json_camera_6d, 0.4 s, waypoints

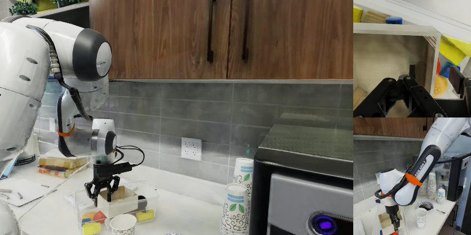R -302 346 873, -3 99 11, -74 5 -67, 52. Camera 559, 3 -99 -12
{"arm": {"position": [-0.302, 0.346, 0.873], "rotation": [0.672, 0.107, -0.733, -0.740, 0.051, -0.671], "gripper": 0.052}}

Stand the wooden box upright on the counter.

{"arm": {"position": [-0.302, 0.355, 0.879], "rotation": [0.661, 0.092, -0.745, -0.750, 0.066, -0.658], "gripper": 0.012}}
